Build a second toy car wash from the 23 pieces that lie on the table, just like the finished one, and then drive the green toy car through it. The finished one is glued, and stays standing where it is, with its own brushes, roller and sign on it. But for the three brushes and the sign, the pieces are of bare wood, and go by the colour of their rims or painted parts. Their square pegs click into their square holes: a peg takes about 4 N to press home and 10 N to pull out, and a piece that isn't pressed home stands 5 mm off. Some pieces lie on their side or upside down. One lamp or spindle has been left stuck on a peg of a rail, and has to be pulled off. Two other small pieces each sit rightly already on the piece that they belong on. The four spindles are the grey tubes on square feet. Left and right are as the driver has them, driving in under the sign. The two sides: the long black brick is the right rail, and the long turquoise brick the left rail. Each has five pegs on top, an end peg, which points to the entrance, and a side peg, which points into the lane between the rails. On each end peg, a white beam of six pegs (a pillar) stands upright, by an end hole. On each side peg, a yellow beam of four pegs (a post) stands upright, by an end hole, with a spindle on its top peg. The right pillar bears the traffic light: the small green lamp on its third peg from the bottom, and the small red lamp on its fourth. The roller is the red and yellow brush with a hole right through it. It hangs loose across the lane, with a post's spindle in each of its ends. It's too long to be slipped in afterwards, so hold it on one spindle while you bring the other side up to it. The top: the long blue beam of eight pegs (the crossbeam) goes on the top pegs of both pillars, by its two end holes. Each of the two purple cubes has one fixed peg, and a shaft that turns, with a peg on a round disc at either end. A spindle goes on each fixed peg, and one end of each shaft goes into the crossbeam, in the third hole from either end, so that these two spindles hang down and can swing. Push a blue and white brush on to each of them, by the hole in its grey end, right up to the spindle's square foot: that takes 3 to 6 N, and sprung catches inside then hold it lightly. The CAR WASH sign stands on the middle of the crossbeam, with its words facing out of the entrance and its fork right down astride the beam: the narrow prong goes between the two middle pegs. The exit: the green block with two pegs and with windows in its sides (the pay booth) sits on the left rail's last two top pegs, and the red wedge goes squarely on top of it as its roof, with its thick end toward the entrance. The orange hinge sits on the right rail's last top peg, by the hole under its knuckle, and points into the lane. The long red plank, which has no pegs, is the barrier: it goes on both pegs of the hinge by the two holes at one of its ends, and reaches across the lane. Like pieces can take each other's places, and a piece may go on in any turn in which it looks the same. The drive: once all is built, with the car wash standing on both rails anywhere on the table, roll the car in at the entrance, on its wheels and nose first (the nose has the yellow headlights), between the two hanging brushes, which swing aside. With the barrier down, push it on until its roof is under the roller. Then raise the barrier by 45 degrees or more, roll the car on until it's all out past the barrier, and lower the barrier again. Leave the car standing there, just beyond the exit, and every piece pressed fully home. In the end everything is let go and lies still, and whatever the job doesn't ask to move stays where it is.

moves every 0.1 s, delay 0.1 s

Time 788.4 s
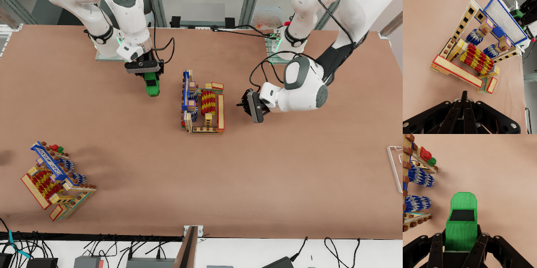C571 R443688380500599489402498482057e376563466 L542701356440574531478448583000e632578414

R521504476505474498490 L500524514486511519500
R522512475506474498490 L500523514486510519500
R521522476506474498490 L499523514485510519500
R519528475505474497490 L499522515485509520500
